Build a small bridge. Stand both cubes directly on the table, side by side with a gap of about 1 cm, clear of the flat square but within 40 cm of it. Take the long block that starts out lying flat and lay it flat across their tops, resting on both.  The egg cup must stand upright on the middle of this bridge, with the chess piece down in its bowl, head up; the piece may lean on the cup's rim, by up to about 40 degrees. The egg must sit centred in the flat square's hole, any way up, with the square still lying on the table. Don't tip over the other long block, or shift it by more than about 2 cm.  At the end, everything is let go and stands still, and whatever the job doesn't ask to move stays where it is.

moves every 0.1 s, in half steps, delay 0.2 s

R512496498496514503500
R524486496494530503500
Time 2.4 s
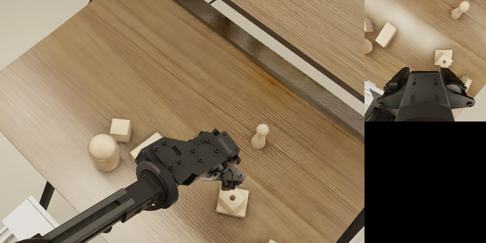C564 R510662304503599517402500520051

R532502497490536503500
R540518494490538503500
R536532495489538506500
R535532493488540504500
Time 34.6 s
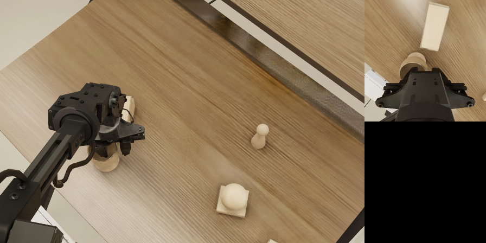C564 R475677321501600500401501489020

R502500500500500500493
R502500500500500500494
R502498500500500500495
R500500500500500500495
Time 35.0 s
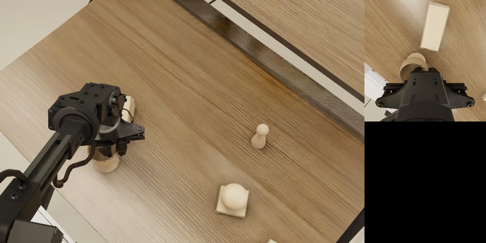C564 R475677321501600500401501489010

R502488502498500500504
R503474508
R503464506
R503454510
R504430512
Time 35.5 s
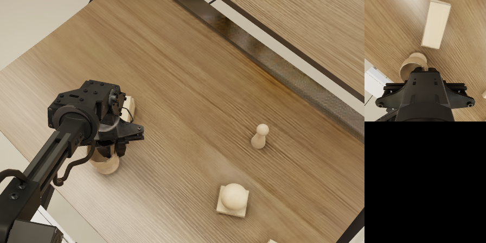C564 R475676320500600496401499489009

R505406518506500499500
R514410542508500499500
R524420563508500497500
R526464567
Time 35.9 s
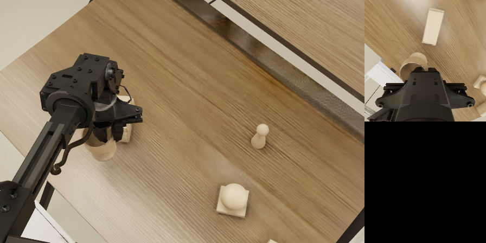C564 R475662323500600496401499489009

R523506557
R521520543
R517512536
R514506524
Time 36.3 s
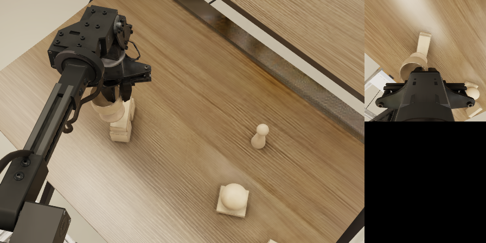C564 R479657335500600499401500489009

R508510511
R507516503
R504516501
R504516499
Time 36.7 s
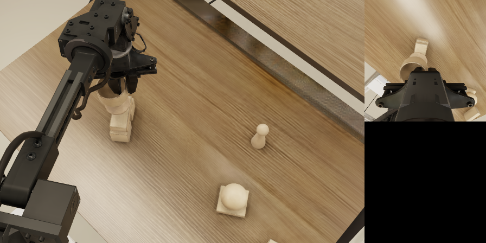C564 R480659339500600499401500489009

R504516499
R504516499
R504516499
R504512499
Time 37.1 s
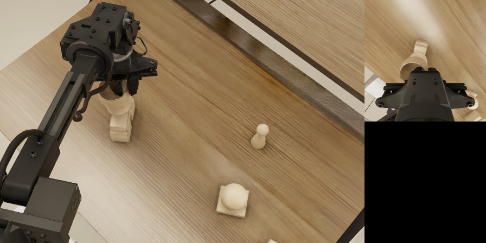C564 R481661339500600500401500489009

R504506499
R504502499
R504502499
R504500499
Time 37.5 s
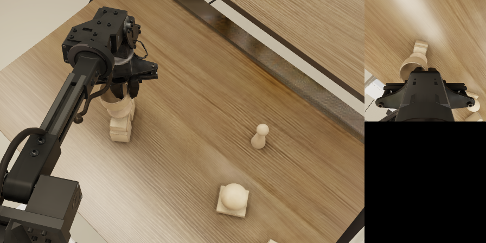C564 R481663339500600500401500489009

R504500499
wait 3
R494504499
R488510500
R490508500
R494504501
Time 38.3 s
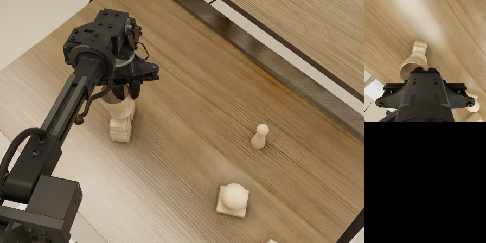C564 R481664339501600500401501489009

R496502501
R496502501
R496502501498498500517
R496500501500498500517
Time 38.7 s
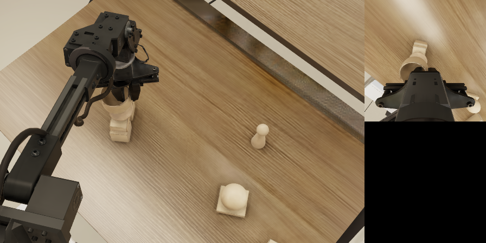C564 R481665339501600500401501489009

R496500501500498500511
hold
hold
hold
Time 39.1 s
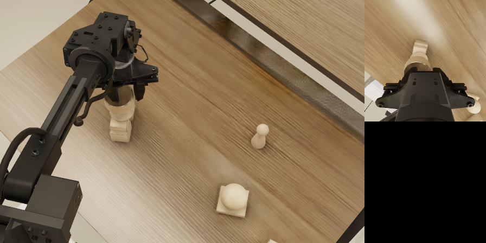C564 R481665339501600500401501489025

hold
R503476504
R503452508
R531454501502508500516
R560468493502514500516
R559478489502514500508
R567488488502516500500
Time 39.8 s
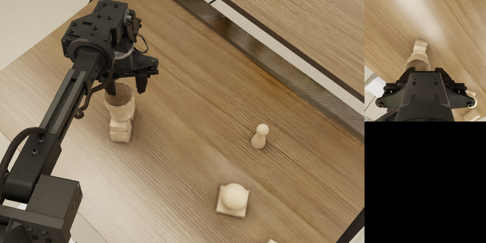C564 R482660339500600498400500490035

R573496487500514500500
R581500484500516500500
R557502487500512500500
R555504488500512500500
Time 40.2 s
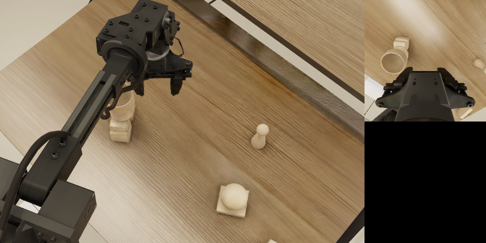C564 R495658337501600499400501499040

R567506488500514500500
R579508484500518500500
R556506485500514502500
R554508486500512502500
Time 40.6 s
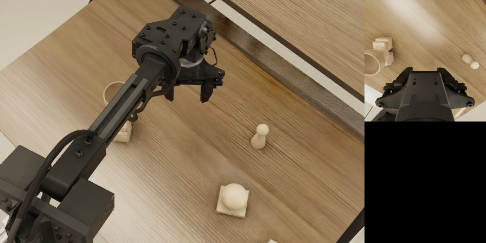C564 R506660335501600499400501507040

R565508486500512500500
R575512485500516502500
R553510486500514502500
R551512486500512502500
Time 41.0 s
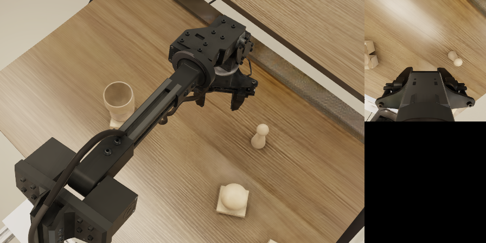C564 R517661333501600499401501515040

R555514488500512500500
R553516488500512502500
R549514487500512502500
R535508491500508500500
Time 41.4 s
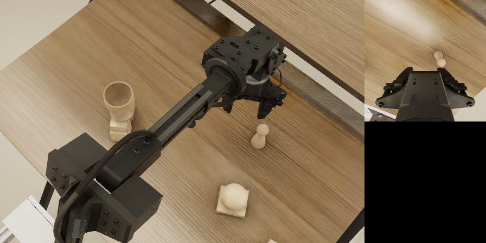C564 R527664332501600499402501522040

R519514491500506502500
R511516492500506502500
R509516493502506502500
R509514495
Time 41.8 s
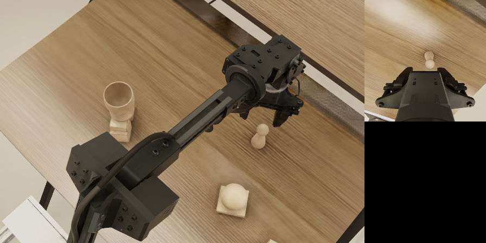C564 R532667330500600499404501527040

R507516493500506500500
R507516493500506500500
R505518493500504502500
R505514493
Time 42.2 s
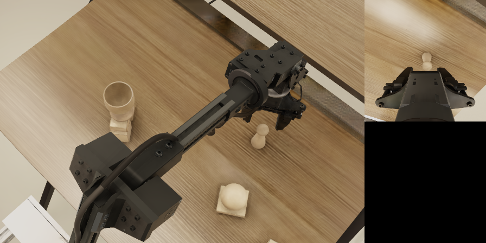C564 R534669330501600499404501528040

R503508493
R503502495
R503502495
R503502495
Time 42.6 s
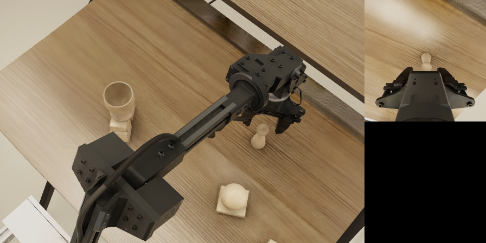C564 R534671329501600499404501528040

R504500497
R504500497
hold
hold
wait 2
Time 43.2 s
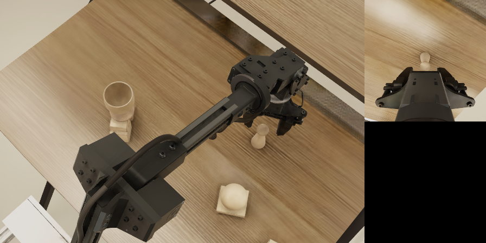C564 R534671329501600499404501529040

R498514502
R497530505500502502500
R494534503
R494530501
R496520501
R496514503
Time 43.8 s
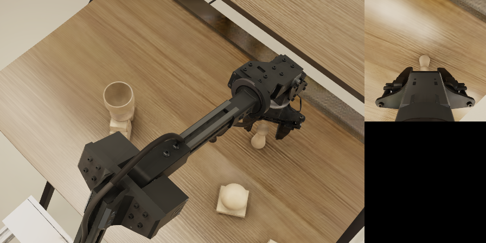C564 R535676329501600499405501530040

R496508503500500502494
R496504503502500502494
R494502503502500502488
R496500501500500500488
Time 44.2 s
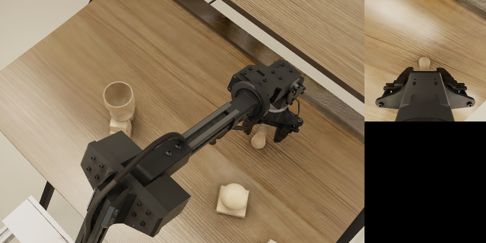C564 R535679329501600499405501530036

R498498502500500500488
R498498502500498500488
R496500503500498500488
R498498502500500500490
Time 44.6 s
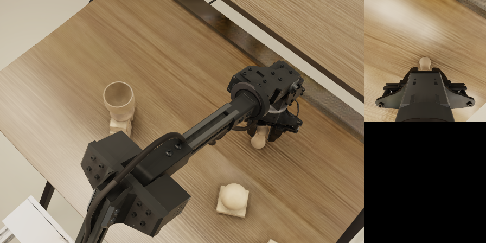C564 R534679329500600499405500530021

R498498500500500500494
R498500500500500500494
R503480504500500500494
R507462505500500500504
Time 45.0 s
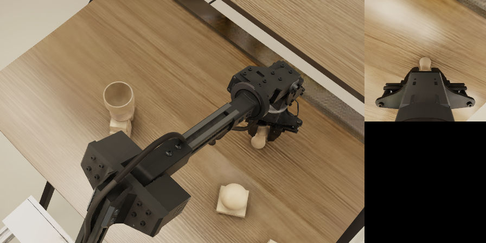C564 R534679329500600499405500530019

R485448506
R463440510
R433434514
R410436520
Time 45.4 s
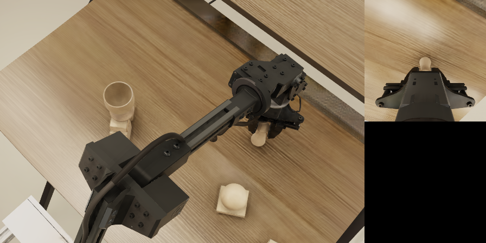C564 R533674329499600498405500531019

R410446518502494500500
R421454516502494498500
R431460512
R431462510
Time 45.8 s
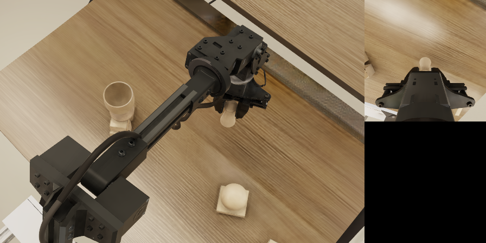C564 R518663332500600499405500531019

R429464511
R431466510
R429466511
R427468509
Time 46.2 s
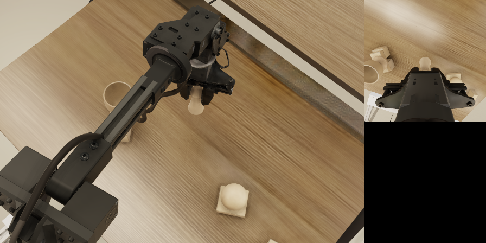C564 R506656334500600500405500532019

R429470511
R431476510
R438480507
R448484506
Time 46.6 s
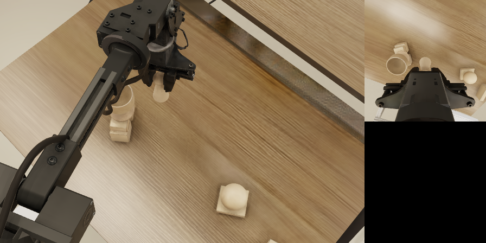C564 R492651337500600500405500532019

R458488504
R466490501
R474498500
R482504501
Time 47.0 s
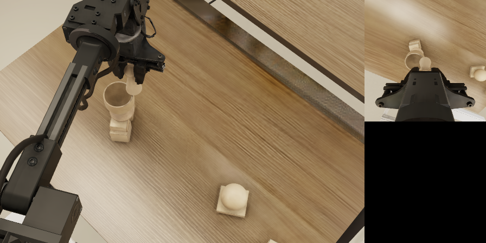C564 R483649338500600500405500531019

R486508500
R486508500
R486508502
R488508502
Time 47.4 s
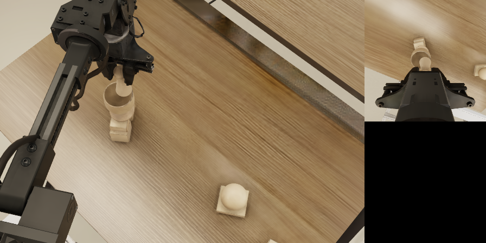C564 R479650338500600498405500530019

R490506501
R494502501
hold
hold
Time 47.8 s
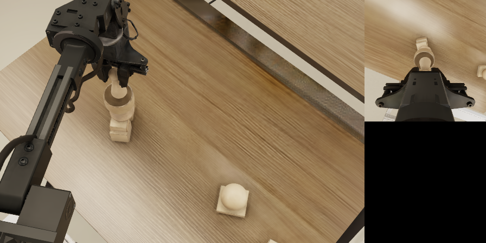C564 R478651339500600498405500530019

hold
R498514498
R497528496500498498500
R497528496
R498514498
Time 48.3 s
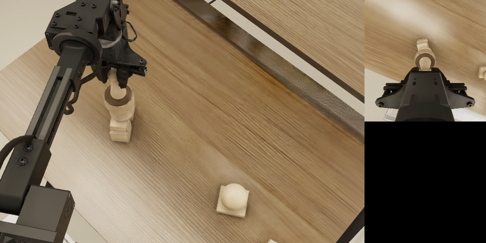C564 R477653339500600499405500530019

R500512500
R500516500
R500518498
R500516500
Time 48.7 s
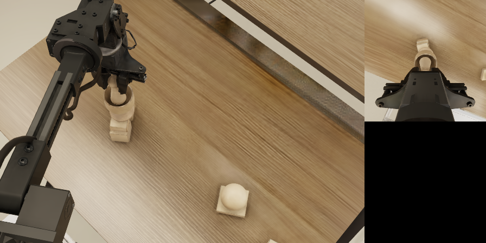C564 R477657338500600499405500530019

R500512500
R500512500
R500516500
R500512500
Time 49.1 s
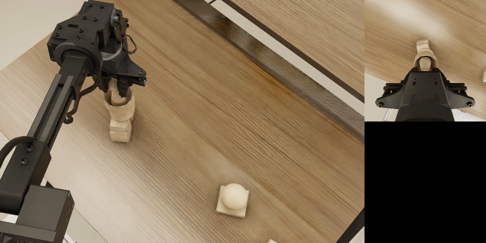C564 R477659338500600500405500530019

R500508500
R500506500
hold
hold
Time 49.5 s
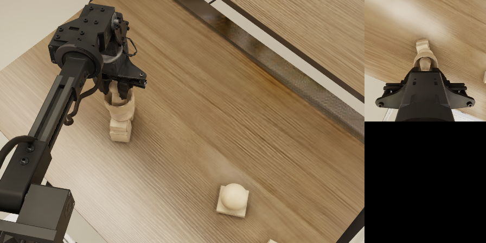C564 R477660338500600500405500530019

hold
hold
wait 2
R500500500500500498515
R500500500500500498515
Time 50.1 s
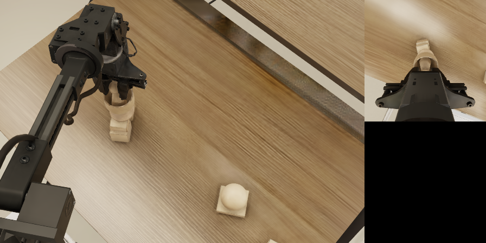C564 R477660338500600500405500530019

R500500500500500500510
hold
hold
hold
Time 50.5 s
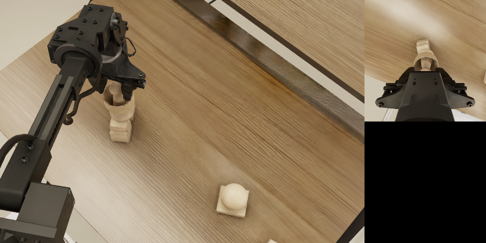C564 R476660338500600500404501530033

hold
R502478502
R503456506
R503446504500500500507
R502446500502500500507
R500450488502500500509
R497450478504500499506
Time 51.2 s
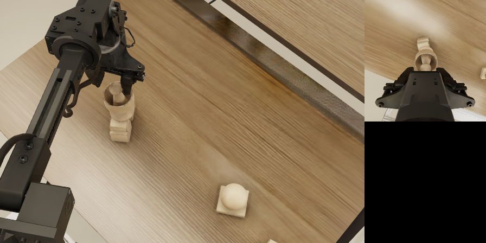C564 R476655338500600497404501529037

R496454474504500499509
R496462472504500499507
R499478480
R499486490
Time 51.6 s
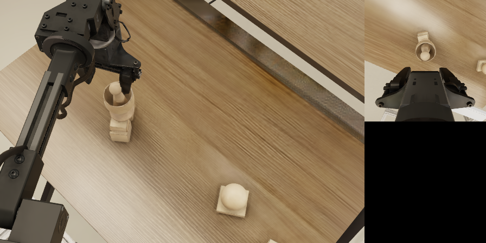C564 R476648335500600498404501529048

R499494494
R499494496
R501494496
R501494496
R502494498
hold
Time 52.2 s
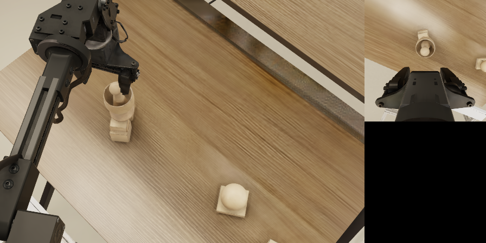C564 R475646333500600499404500529050

hold
hold
hold
hold
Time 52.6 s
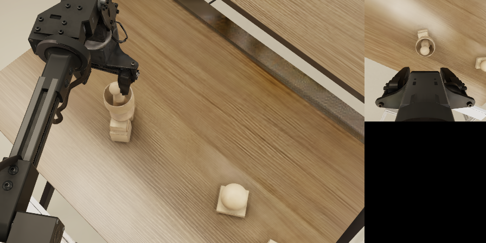C564 R475645333500600499404500529050

hold
hold
hold
hold
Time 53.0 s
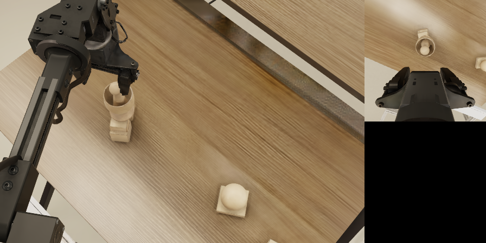C564 R475645333500600499404500529050

hold
hold
hold
hold
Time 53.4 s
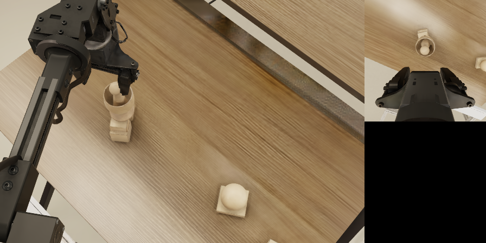C564 R475645333500600499404500529050

done
